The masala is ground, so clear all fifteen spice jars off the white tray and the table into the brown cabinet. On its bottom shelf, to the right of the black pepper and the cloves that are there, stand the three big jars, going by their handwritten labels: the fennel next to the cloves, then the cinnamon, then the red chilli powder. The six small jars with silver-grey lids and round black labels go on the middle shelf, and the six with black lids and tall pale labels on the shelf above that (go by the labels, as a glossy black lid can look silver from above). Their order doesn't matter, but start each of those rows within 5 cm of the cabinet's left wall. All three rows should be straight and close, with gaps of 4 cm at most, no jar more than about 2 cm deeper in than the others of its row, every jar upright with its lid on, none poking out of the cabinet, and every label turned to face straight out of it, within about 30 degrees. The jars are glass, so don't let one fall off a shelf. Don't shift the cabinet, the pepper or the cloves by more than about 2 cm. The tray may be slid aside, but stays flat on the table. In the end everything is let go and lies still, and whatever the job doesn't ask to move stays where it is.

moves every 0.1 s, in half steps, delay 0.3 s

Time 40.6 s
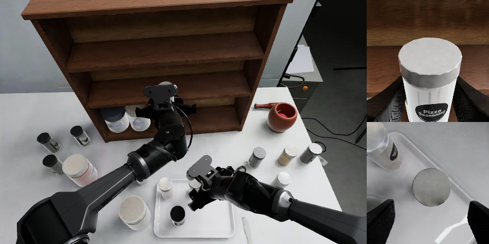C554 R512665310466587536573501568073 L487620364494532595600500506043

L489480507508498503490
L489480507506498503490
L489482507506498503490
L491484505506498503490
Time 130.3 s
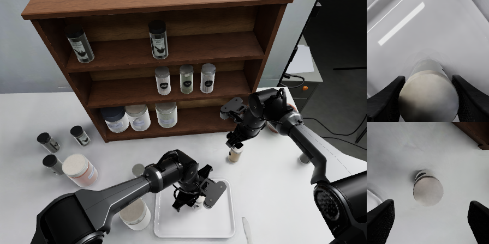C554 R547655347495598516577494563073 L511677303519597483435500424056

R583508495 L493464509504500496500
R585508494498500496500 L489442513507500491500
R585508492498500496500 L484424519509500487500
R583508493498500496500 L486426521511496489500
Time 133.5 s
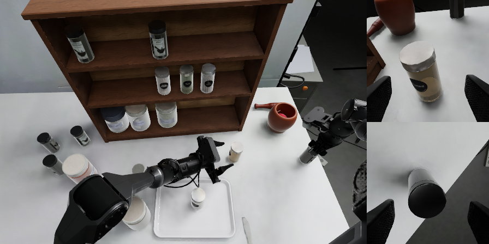C554 R615665345506599516577485561073 L537672341588534534529519406074

L497496516493516471500
L493496513493518471500
L493494509494518475500
L495494508496516480500
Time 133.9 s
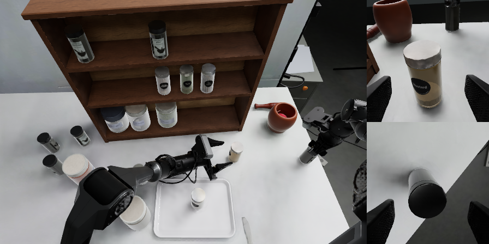C554 R615665345506599516577485561073 L537674343594522527525509404074

L499494506495512484500
L500492504497508488500
L500492504501506492500
L497490506503504494500
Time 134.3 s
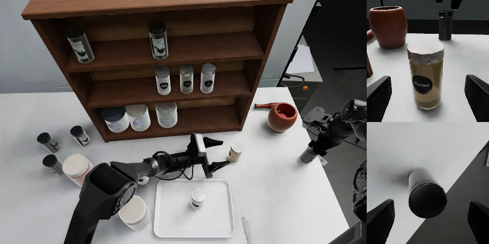C554 R615665345506599515577485562073 L536675344598512518518502402074

L497490508
L497490508
L497490506
L498492504
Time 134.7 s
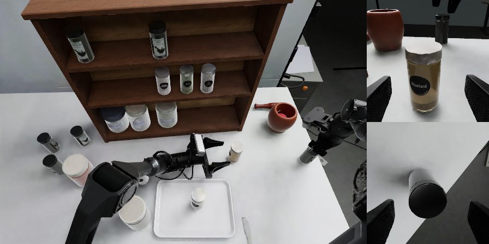C554 R615665345506599515577485562073 L537676344598509516516500401074

L498496502
hold
hold
hold
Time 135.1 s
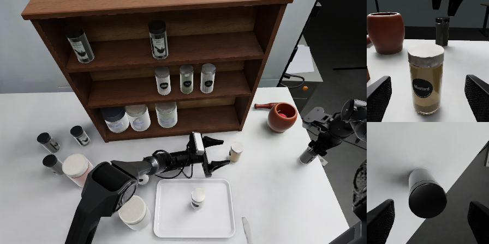C554 R615665345506599515577485562073 L537674345598508516516501401074

hold
R500520498494500503500 L516508503
R500538498485500507500 L530518507
R500548498481500508500 L539524510
R502544500481498508500 L545528508
R502534500485498507500 L546524506
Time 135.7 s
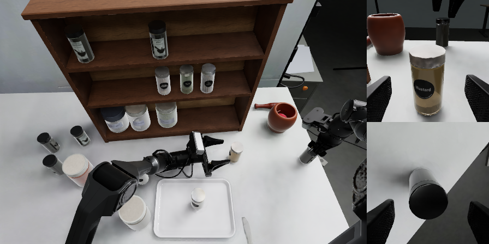C554 R615667345506599514578487562073 L537675346599507515515501401074

R502526500488500505500 L542518506
R500518500492500503487 L536512505
R500514500494500501487 L532508505
R500506502496500502488 L528508504498496502487
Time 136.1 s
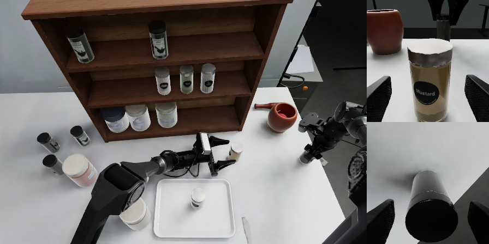C554 R615676345502600504578496563073 L543679347599507514514502401074

R500500502498500500493 L524508504498496502486
R500494504500500500491 L516506501498496502487
R500494502500500500494 L510504501498496502493
R500494502500500500460 L508504501498498502492
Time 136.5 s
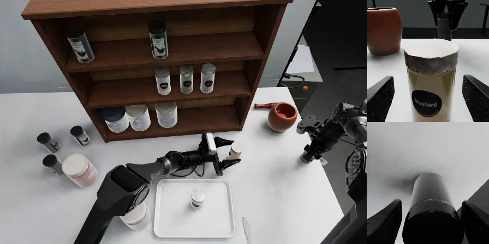C554 R615679345500600501578499563059 L547680348599507514514502401068

R500494504500500500460 L508504501498498502494
R500494502500500500460 L508502501498498502460
R500494502500500500460 L506502499498498502460
R498478500500500500460 L504502498498498502460
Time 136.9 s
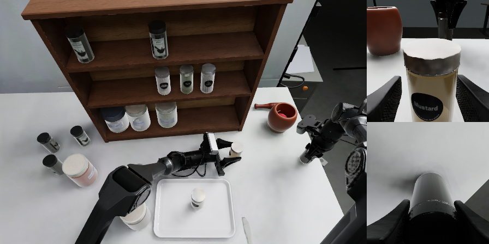C554 R615679345500600501578499563042 L549680348599507515515502401052

R498462500 L504502498500498500460
R496458502500504500490 L502484498500498500460
R492458501502508500490 L500468498
R482466502504518500490 L496462500
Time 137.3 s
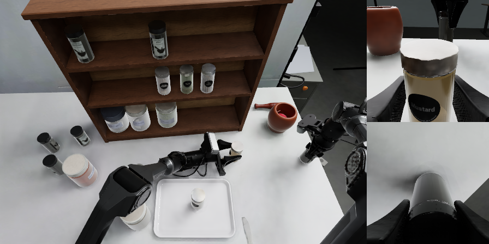C554 R615678345500600500578500563042 L549680348598507516516501401043

R474472502504528498490 L494456499
R464478501504536498490 L480448504503492494490
R456484496502542500490 L463444509503482494490
R455490492500548500490 L444442517503472492490
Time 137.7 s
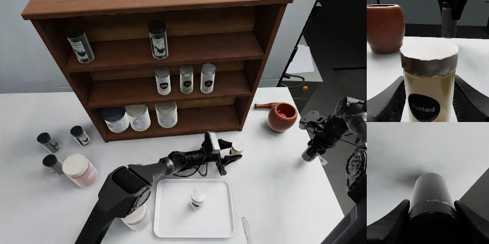C554 R614673345500600500582501558042 L549679348598509517518500402043

R455492490500550500490 L432438524505466492490
R455492490502552500490 L423434527507462493490
R457492490502550500490 L419434529509460493490
R459494490502550498490 L417434527509458495490
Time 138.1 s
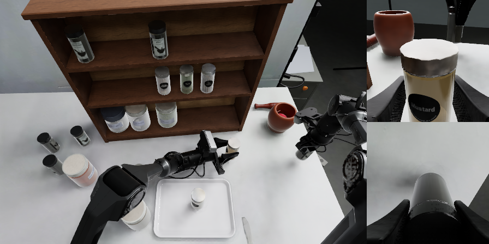C554 R607671345500600500593500536042 L544674349596510527527498404043

R459494490502552498490 L415436527509458495490
R461496488502552498490 L416438523508460497490
R463496491504552498490 L416438521508460497490
R463496491504550498490 L414438518508460497490
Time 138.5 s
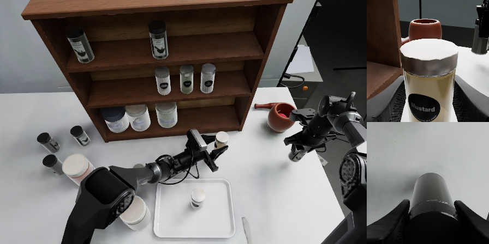C554 R600671343499600498600501508042 L532667352588509547547500412043

R461494492504550496490 L414438516508462497490
R461494492504550496490 L419438513508464497490
R461496490504550496490 L421438509508464499490
R461496490506550499490 L419438507508464499490
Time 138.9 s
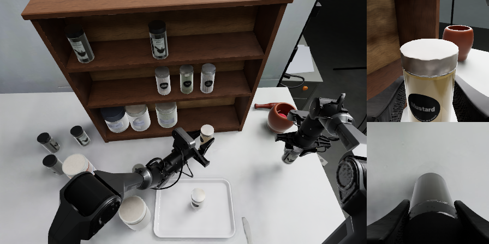C554 R593671341499600497598500479042 L519660355575509565566501425043

R461496490506550499490 L419438507508464499490
R461496490506552499490 L419440507510466497490
R461496488506552499490 L417440507510466497490
R459496488504552498490 L417438505508466497490
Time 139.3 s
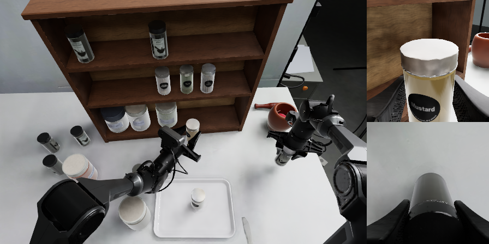C554 R586671339500600497588498453042 L506653356560508579579502439043

R459498488504550498490 L417434505510464497490
R459498488504550500490 L417434505510464497490
R459498486506550501490 L415438504508464497490
R457498486506550501490 L415440504508466497490
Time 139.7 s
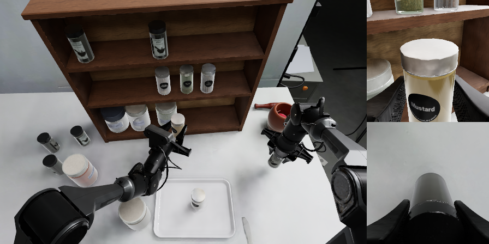C554 R579670337500600498570498429042 L494646357545507589589502455043

R455500486506550501490 L413440504508466499490
R455502486504550500490 L411440504508464499490
R455504486504550502490 L407440504508464499490
R461508488504544502490 L405440506508462499490
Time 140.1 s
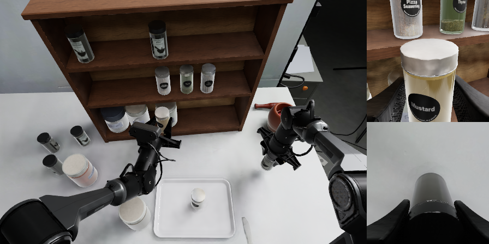C554 R572670335501600498548498412042 L482639358528505596596501472043

R467510489504536502490 L403436507508462499490
R478518494504524502490 L401434507508460499490
R486524497504512502490 L401432507508460499490
R492532499 L401432505506460499490
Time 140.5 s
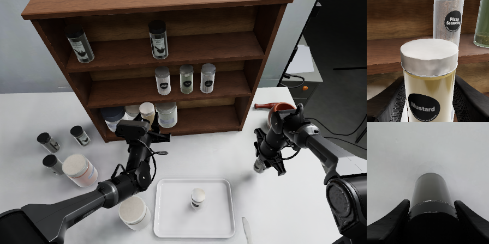C554 R565672333501600498524498403042 L471633358511506599599500489043

R496536498 L401436505504460500490
R496530498 L425450503506470503490
R496520496 L430454502504474502490
R496510496 L434458502504476502490
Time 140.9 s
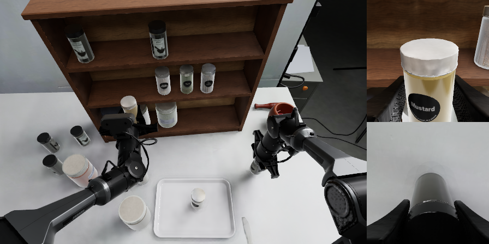C554 R563675333500600500516500401042 L458627359492507599600498508043

R496508496 L433456504504476504490
R498508496 L447462503506480505490
R498508496 L454464502506482505490
R498506496 L455466504504484502490
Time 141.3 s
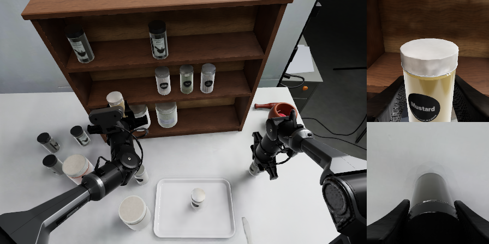C554 R563677333500600500516500401042 L449624360480509598598498520043

R498504498 L455468504504486504490
L459470504504486504490
L464472503504488504490
L470474503504490504490
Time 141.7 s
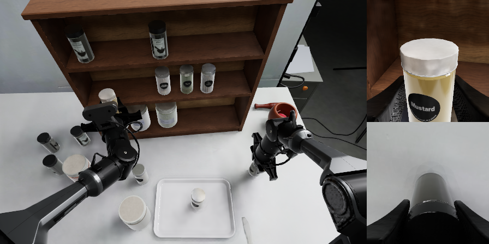C554 R563677332500600500516500401042 L444621360473510596596499527043

L469476505506490505490
L471476509506490505490
L473478508506492505490
L477482506504494504490
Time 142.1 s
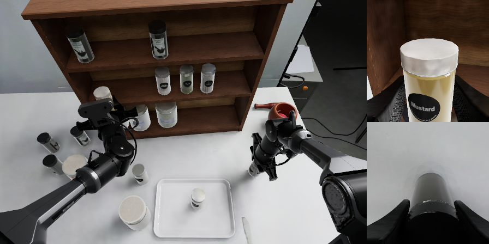C554 R563678332500600500516500401042 L441620361470510595595499530043

L482484502504494504490
L484484503504494504490
L486484503504496504490
L486484501504496504490
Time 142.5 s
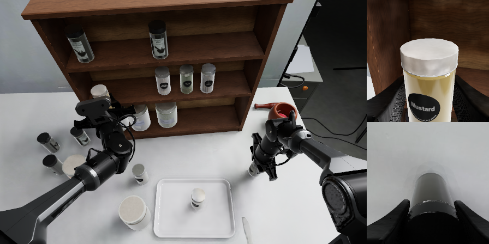C554 R563678332500600500516500401042 L439619362468510594595499532043

L488486501504496504490
L490488499
L494490499
L498494500
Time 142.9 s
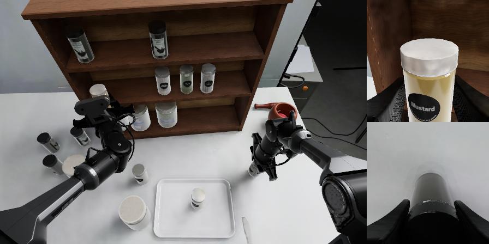C554 R563678332500600500516500401042 L438619362467509594594499533043

L500496500
hold
hold
hold
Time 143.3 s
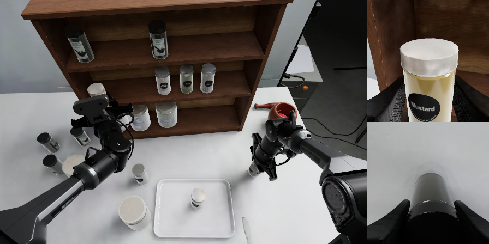C554 R563678332500600500516500401042 L437618362466508594594500534043

hold
R500500500500500500533 L494500518
R500498500500500500533 L487500535
R500498500500500500527 L484502547
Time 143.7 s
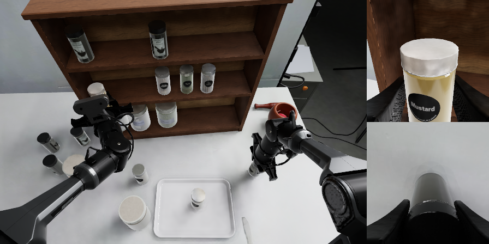C554 R563678332500600500516500401042 L437618362466508594594501534043

R500498500500500500507 L487506553
R500486500504500500500 L491510553
R500472502508500501500 L493512554
R500454502516500501500 L494514548
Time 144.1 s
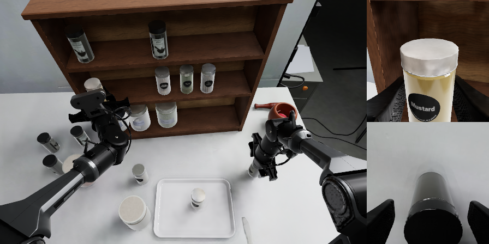C554 R563678332500600500516500401073 L434617367464506593593500536043

R500440502522500504500 L494514542
R500432500524500504500 L499516532
R500430500526500504500 L502516524
R500430500518500502500 L505518516
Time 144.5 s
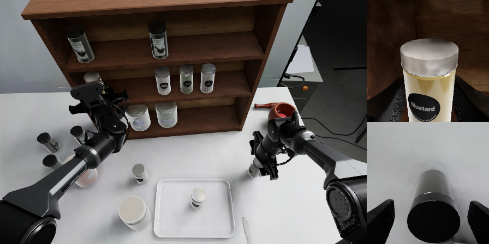C554 R563675333499600503516503401073 L432617374464507593593500536043

R500432498512500501500 L505520512
R502440496 L505516509
R503442494 L505514507
R502458498 L506512505498502496520
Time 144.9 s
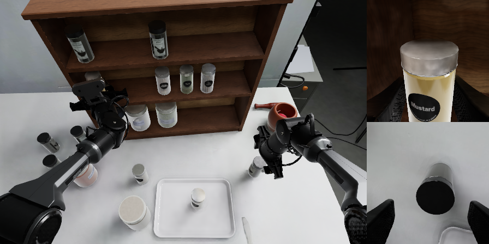C554 R563664333497599516515516403073 L430620378465507593594502535043

R500472498 L506510503498502496520
R500482500 L506510503498502498516
R502486500 L506512503
R502486502 L509510495
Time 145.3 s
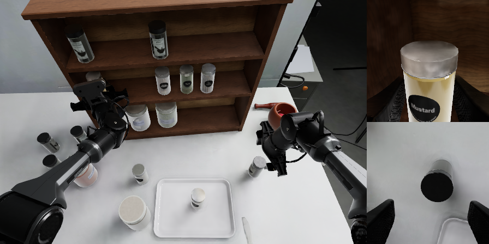C554 R563657332497599517515517403073 L430620379465507593594502535052

R502486502 L511510489
R500488502 L512508479
R500492502 L513506469
L516502457
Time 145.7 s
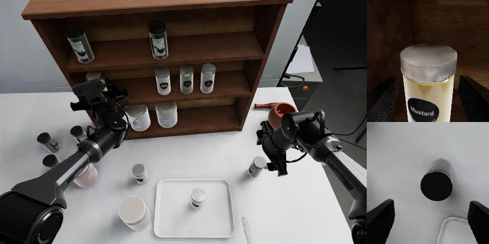C554 R563657332497599517515517403073 L430620379465506593594501535061

L517500449
L517500443
L517502441
L517504441
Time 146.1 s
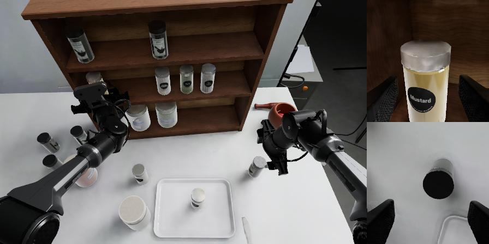C554 R563655332497598518515518403073 L432620375466507594594502534061

L517506443496498496500
L525518442494500495500
L534530439492502495500
L542542435490506497514
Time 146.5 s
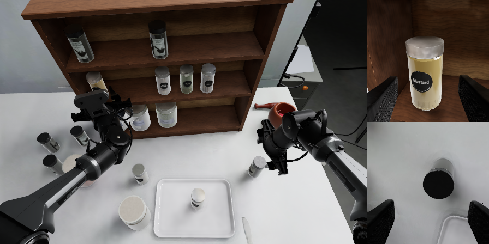C554 R563655332497598518515518403073 L436618367466506594594502534061

L546548438488508497514
L548550440488510495507
L550552440488510495500
L552550440488512495500
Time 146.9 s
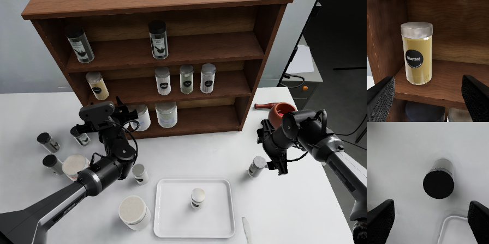C554 R563655332497598518515518403073 L442622358469510595595501531070

L551550442490512497500
L553548443490514497500
L553546445490516497500
L555544445492518497500
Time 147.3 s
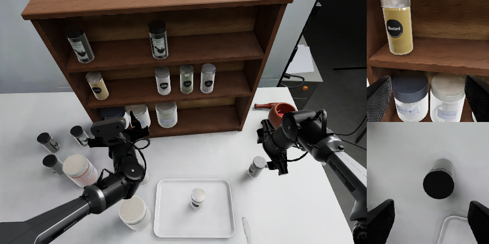C554 R563655332497598518515518403073 L452629350477515596597501523074

L555542445492518497500
L555542443492518497500
L555538443492520497500
L555538443494520497500
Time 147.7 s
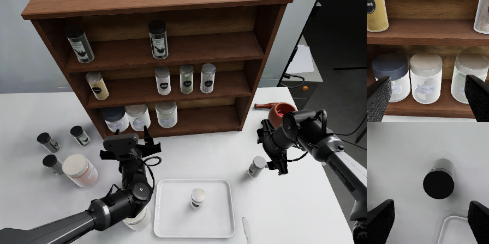C554 R563655332497598518515518403073 L462635342488519597599500512074

L553538443494520497500
L555536443494522497500
L555536445494522499500
L557536443494524501500
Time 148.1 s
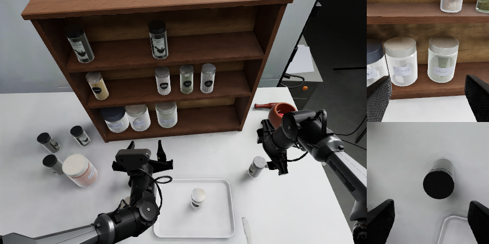C554 R563655332497598518515518403073 L472640334500522598600498501074

L557538441494526501500
L557542441494526501500
L558544439494526501500
L556546437494526501500
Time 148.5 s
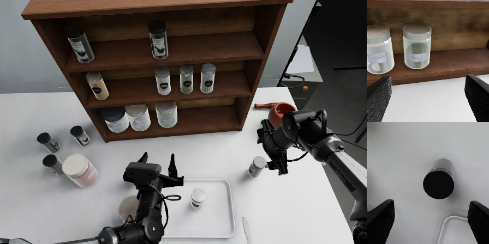C554 R563655332497598518515518403073 L483644325514524596599495487074

L554548435494526503500
L550550434494526503500
L548550434496526504500
L542554433496524504500
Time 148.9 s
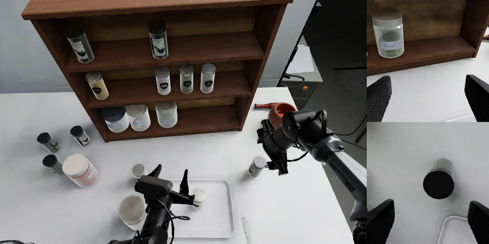C554 R563655332497598518515518403073 L493649316528526593596493473074

L538556433495524506500
L530560434497522506500
L521558440499518508500
L510544457501512506500
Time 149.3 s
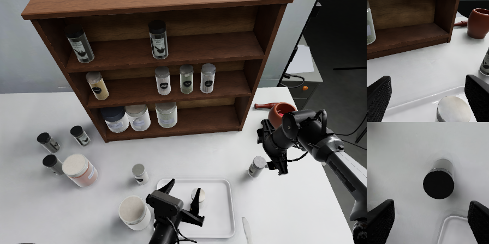C554 R563655332497598518515518403073 L501654307540527588592492461074

L499540470503506506500
L492540477505504507500
L488540479507504509500
L487532483505504507500
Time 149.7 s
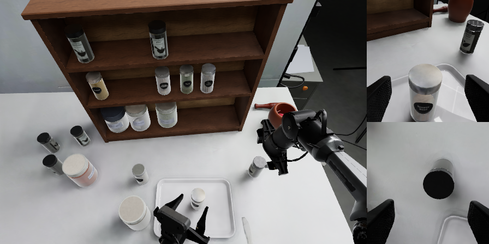C554 R563655332497598518515518403073 L507663297549530582587493451074

L485526491505502507500
L484522495505500507500
L484522497507500507500
L484522497507500507500
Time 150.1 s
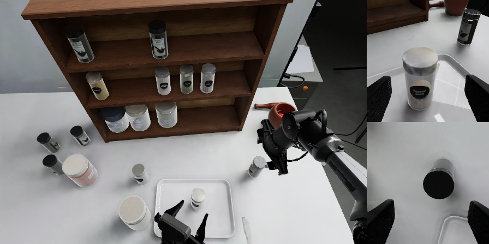C554 R563655332497598518515518403073 L507668294550530581586495449074

L484516499505500507500
L486514503504500504500
L488516505503500506500
L487514507503498506500
